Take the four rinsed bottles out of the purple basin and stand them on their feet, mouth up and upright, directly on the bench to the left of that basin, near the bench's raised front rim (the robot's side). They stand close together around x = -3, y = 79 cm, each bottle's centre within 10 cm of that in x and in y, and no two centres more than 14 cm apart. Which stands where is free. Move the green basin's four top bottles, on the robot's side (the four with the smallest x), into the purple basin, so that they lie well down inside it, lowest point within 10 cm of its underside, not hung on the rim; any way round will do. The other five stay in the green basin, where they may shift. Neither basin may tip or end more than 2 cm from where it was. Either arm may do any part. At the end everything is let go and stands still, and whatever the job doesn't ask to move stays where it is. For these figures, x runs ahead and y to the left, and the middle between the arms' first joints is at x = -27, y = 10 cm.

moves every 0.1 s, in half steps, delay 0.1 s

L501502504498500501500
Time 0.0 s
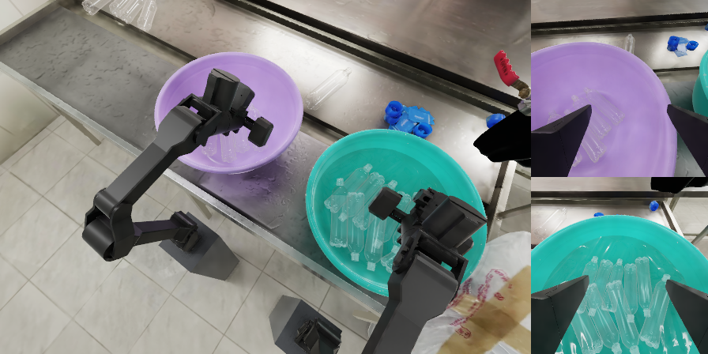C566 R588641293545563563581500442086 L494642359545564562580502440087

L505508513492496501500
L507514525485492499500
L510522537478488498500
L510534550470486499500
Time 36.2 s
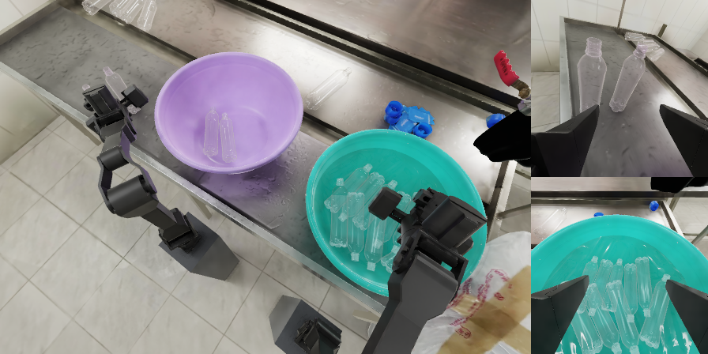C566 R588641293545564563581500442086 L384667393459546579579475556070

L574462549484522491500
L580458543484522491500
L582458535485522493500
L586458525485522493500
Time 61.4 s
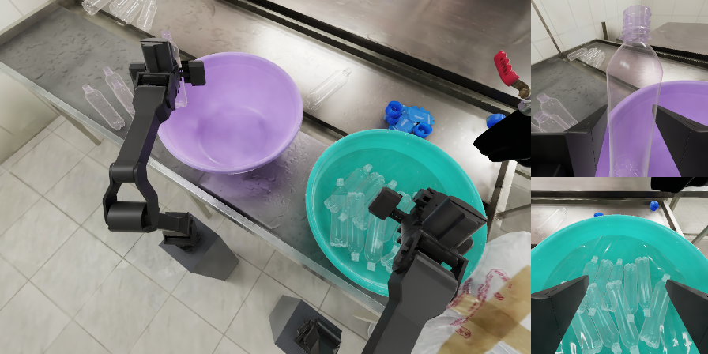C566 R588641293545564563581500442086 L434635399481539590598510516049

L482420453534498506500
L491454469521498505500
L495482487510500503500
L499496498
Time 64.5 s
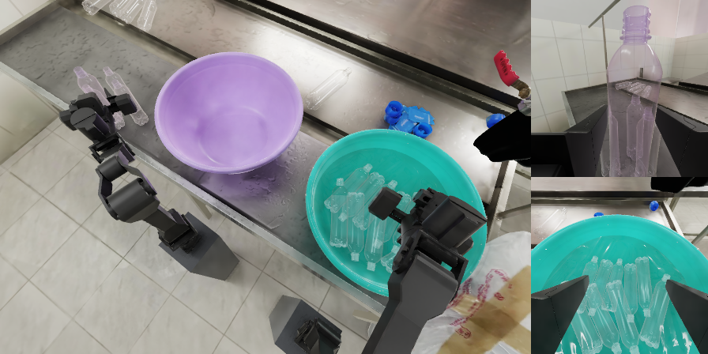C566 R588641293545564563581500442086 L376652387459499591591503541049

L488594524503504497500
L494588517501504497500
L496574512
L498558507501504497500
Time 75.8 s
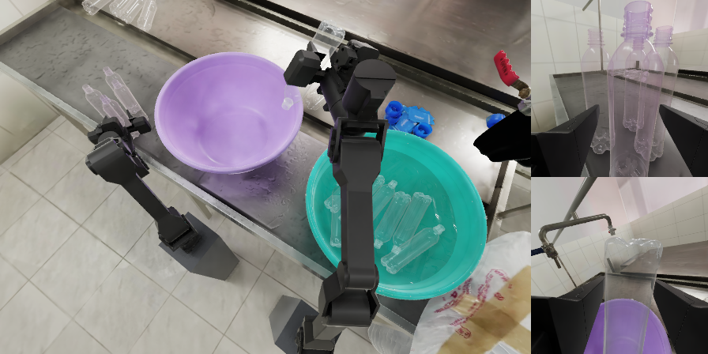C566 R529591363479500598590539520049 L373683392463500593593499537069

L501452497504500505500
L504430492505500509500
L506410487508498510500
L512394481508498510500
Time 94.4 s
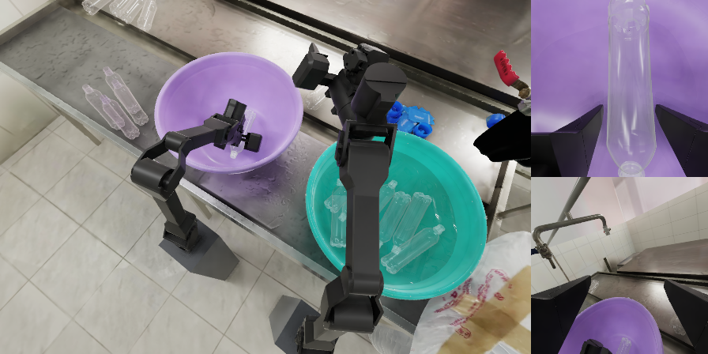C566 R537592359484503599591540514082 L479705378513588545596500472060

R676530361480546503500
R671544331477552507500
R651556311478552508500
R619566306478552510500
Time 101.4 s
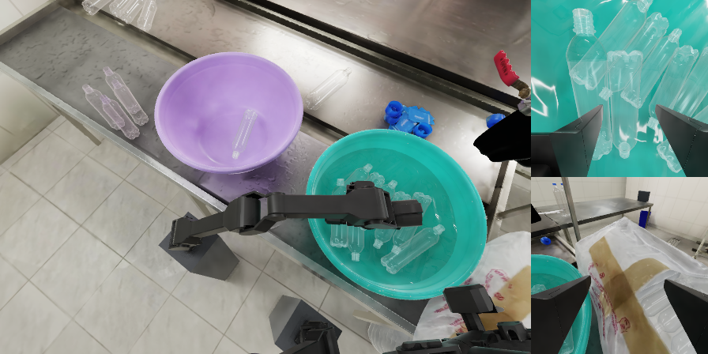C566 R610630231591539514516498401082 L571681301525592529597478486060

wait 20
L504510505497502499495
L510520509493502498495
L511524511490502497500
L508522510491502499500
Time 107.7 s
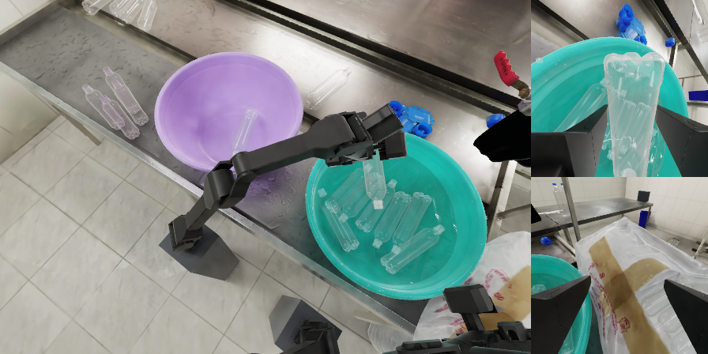C566 R610630231591539514516498401082 L575651333559575529580442485048

L491476516
L497492503
L500502496
hold
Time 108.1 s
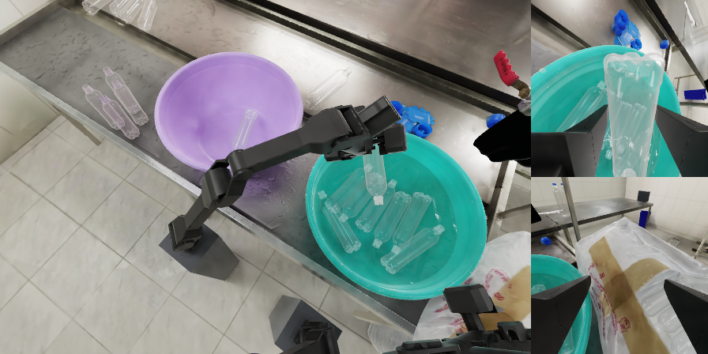C566 R610630231591539514516498401082 L573647335562573529579440484048

hold
hold
hold
L485494516503498501500
L439478564512492508500
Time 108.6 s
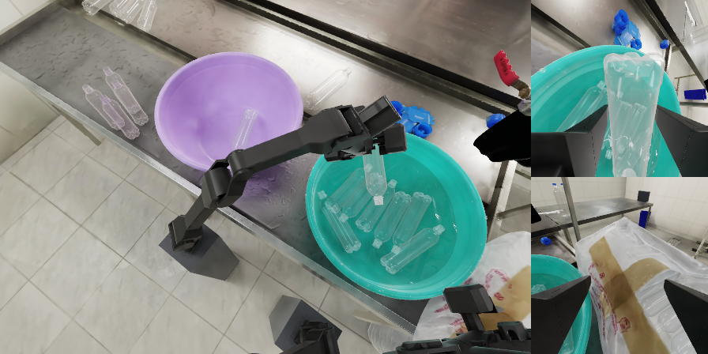C566 R610630231591539514516498401082 L573647336562573529578440484048

L376462613520486520500
L318446641526482529500
L279442634524478536500
L263444608522480541500
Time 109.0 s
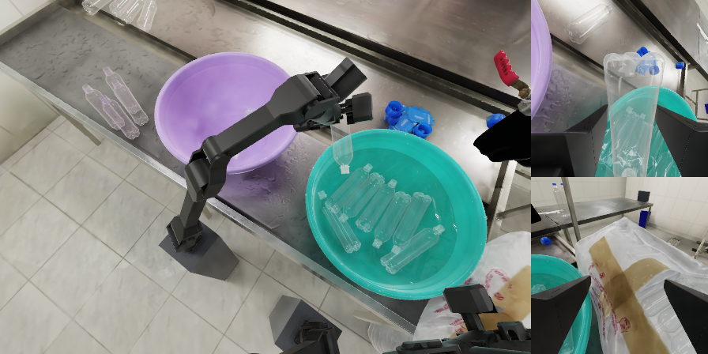C566 R610630231591539514516498401082 L546638358548576544587454485048

L276452574517482540500
L319464540510486533500
L386478515505492519500
L454492502501498508500
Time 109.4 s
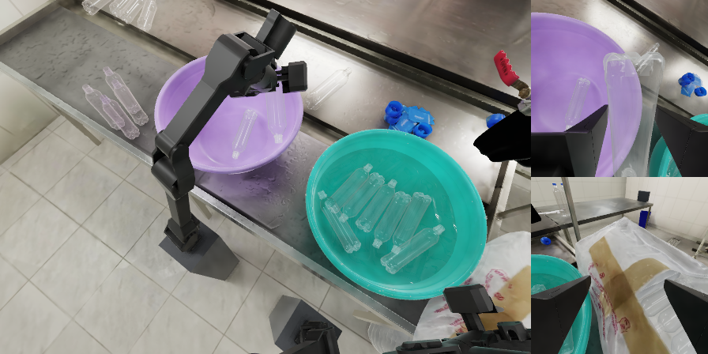C566 R610630231591539514516498401082 L506629372524580556597477492048

L492500501
hold
hold
hold
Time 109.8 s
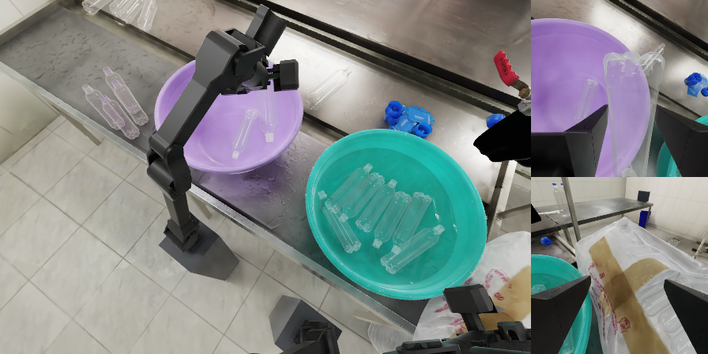C566 R610629231591539514516498401082 L503628372522580556597479492048

hold
L496518512498500505500
L485568546486502518500
L461636585471504530500
L429692608456506536500
L398724605445508531500
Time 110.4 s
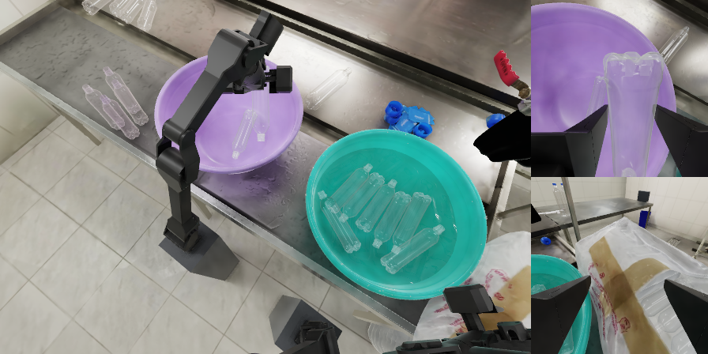C566 R610629231591539514516498401082 L497646383511589544599491492048

L377730583441508524500
L373714550444506515500
L393672521453504505500
L431606505470504501500
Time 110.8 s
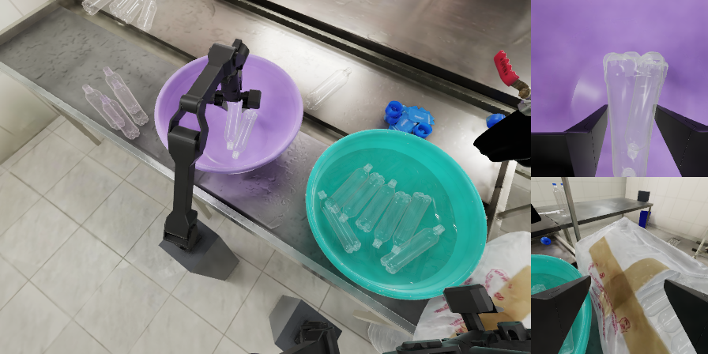C566 R610629231591539514516498401082 L473689397499600506599502489048

L472542500489502500500
L497506499
hold
hold
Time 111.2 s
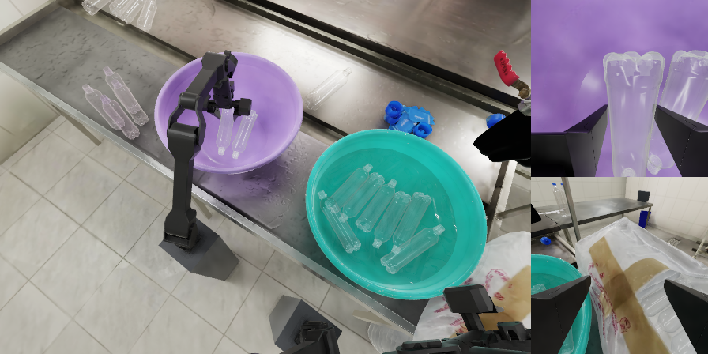C566 R610629231591539514516498401082 L467698397499600497599500488048

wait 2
L501506497
L502510499
L502512499
L502510499
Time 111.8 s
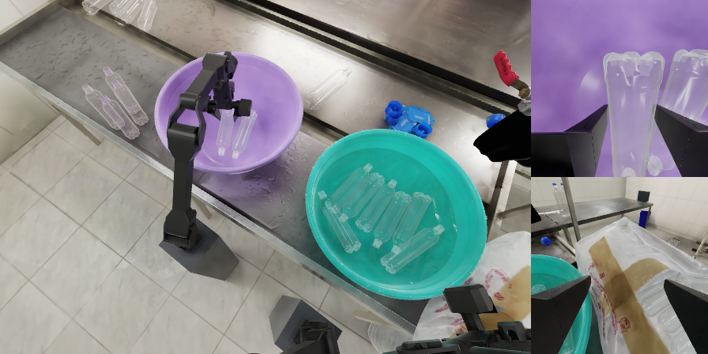C566 R610629231591539514516498401082 L467699396499600497599500488048

L501512497
L502508499
L500508500497500499500
L502508499
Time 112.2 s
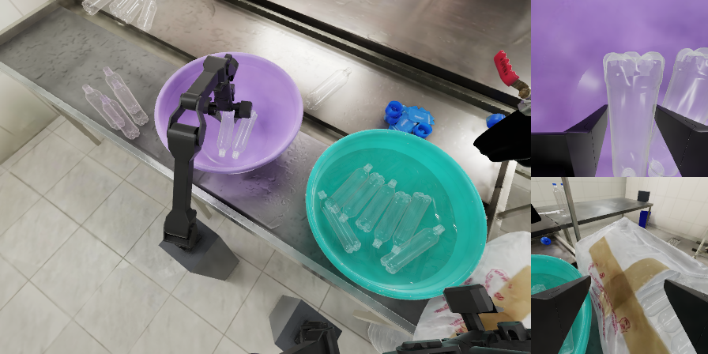C566 R610629231591539514516498401082 L468701396499600497599500488048

L502510499
L502510499
L502508499
L502508499
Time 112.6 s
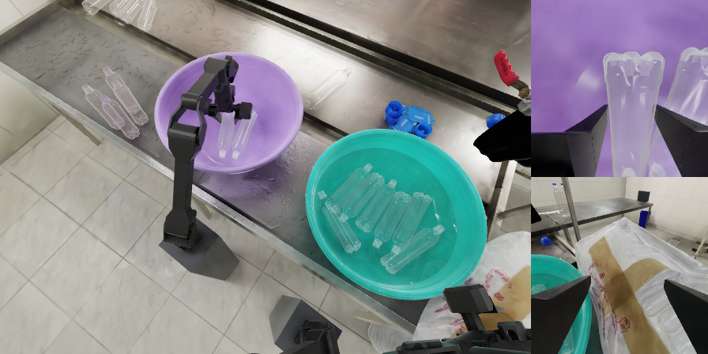C566 R610629231591539514516498401082 L468703396499600496599500488048

L502510499
L502506499500500500514
L499504498500500500513
L500500500500500500508
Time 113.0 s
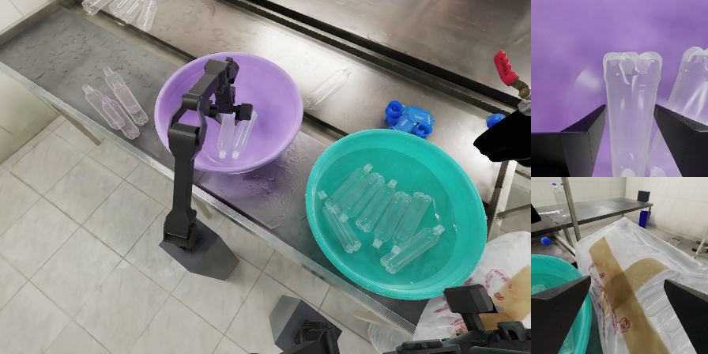C566 R610629231591539514516498401082 L468704396499600496599500488058

hold
hold
hold
hold
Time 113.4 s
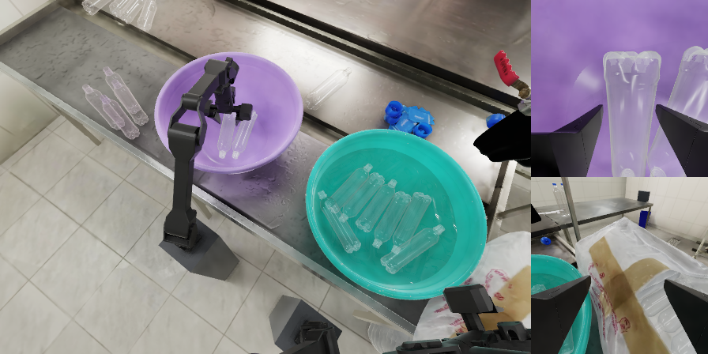C566 R610629231591539514516498401082 L468704396499600496599500488060

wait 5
L508482505507502502500
L529430515523508504500
L555360520543514505500
L575292512562518506500
L581248487574518502500
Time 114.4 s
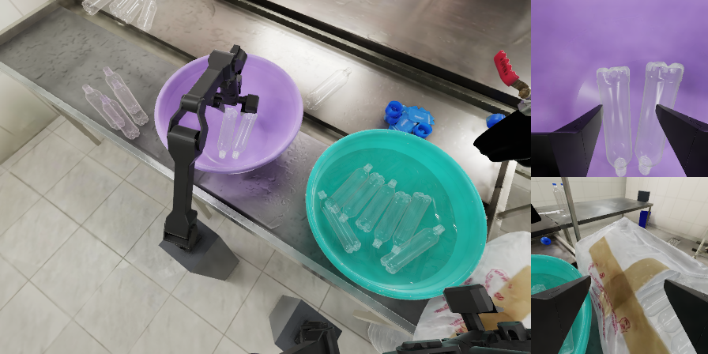C566 R610629231591539514516498401082 L475686399497599516598506481060

L573228455578516496500
L555232426575512489500
L531262411567508485500
L511314415552504485500
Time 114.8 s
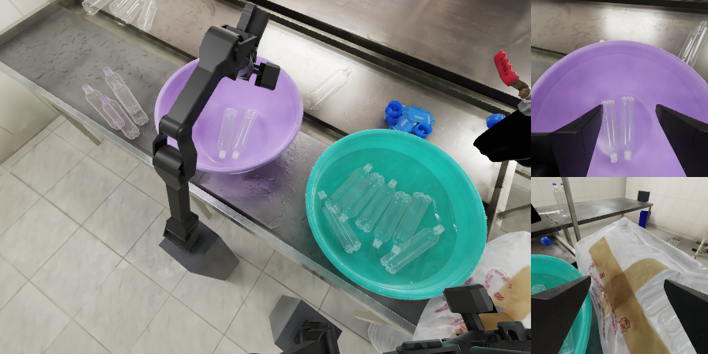C566 R610629231591539514516498401082 L489634390505577564596514476060

L498388443532502488500
L498458477511500496500
L499496496
hold
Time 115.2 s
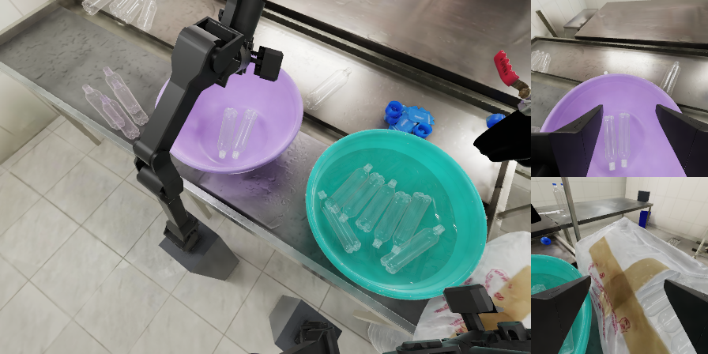C566 R610629231591539514516498401082 L490613381510562578597513477060

hold
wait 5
L515504501499504496500
L562520500496512491500
L626546493490524485500
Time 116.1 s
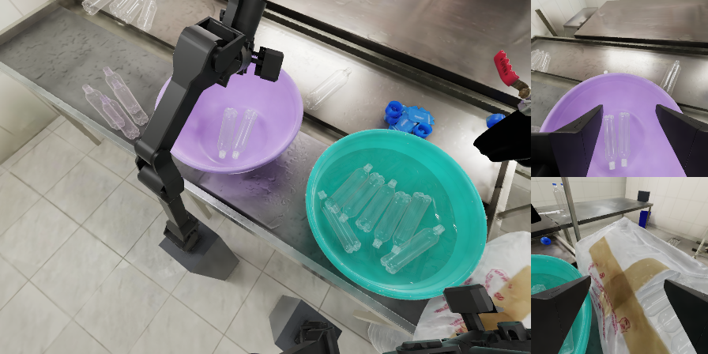C566 R610629231591539514516499401082 L492614381512563577596511476060

L685572475483536478500
L729594444477546474500
L756610403472550472500
L764628356464554473500
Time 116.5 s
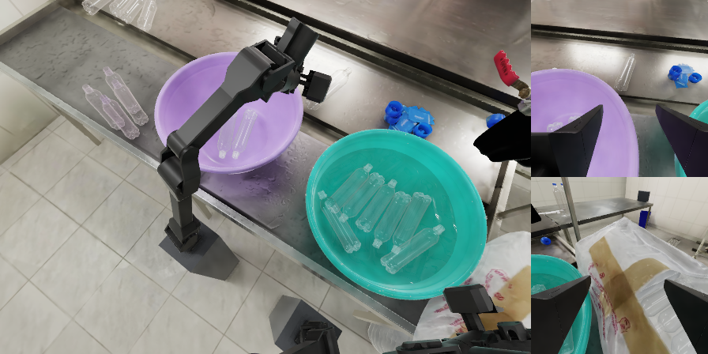C566 R610629231591539514516499401082 L530630373540567562588493452060

L656582398475534486500
L644586371474534488500
L668610311465544486500
L628588345473534491500
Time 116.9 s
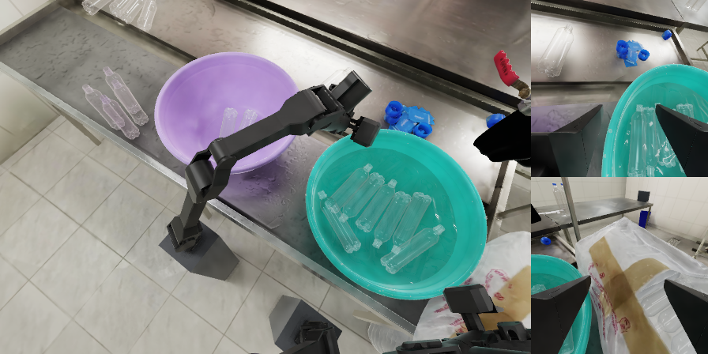C566 R610629231591539514516499401082 L567649347562571535570471435060

L601596332471536496500
L594600300468538495500
L591622243463546497500
L554614268467540504500
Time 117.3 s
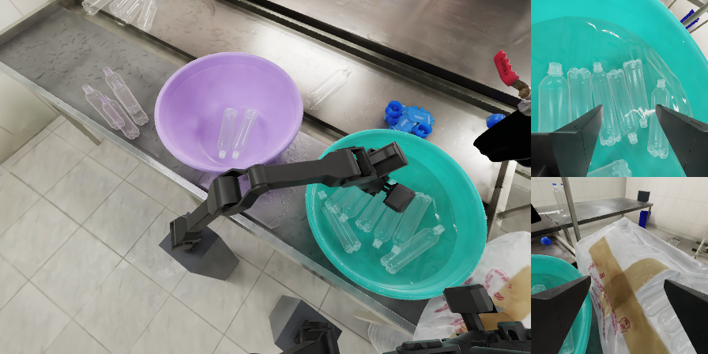C566 R610629231591539514516499401082 L589671306570572499549452427060

L527576338475528503500
L510544402484516504500
L502520461494506502500
L500504494
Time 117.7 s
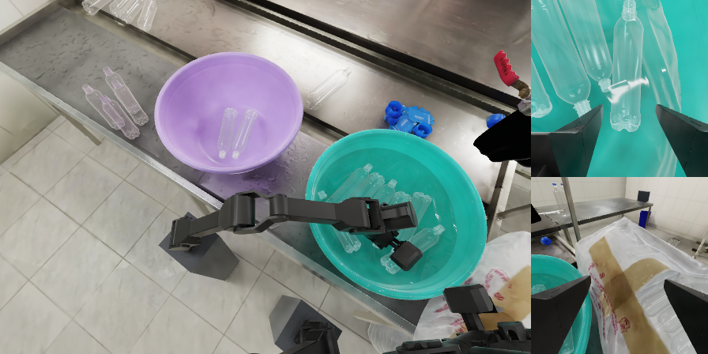C566 R610629231591539514516499401082 L594685276566572477538442428060

hold
hold
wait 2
L510508498499504503506
L518514496499508503506
